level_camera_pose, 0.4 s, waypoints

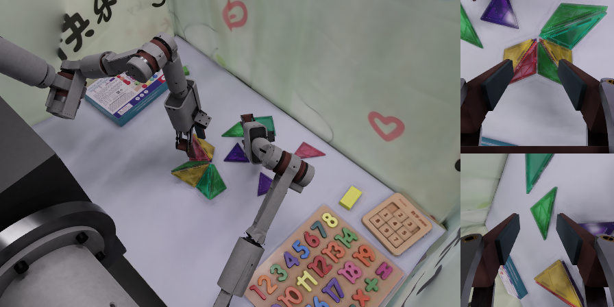R 33 830 602, -13 70 70, 10 71 -70, 44. L -92 792 535, 10 99 -3, -35 1 -94, 53. Camera 892, -1 84 54, 100 1 0
R508708401487570570510571430044 L477698384510599497465501406053

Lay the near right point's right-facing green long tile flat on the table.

R503698383456576547540564434045 L477697383510599497466501406054
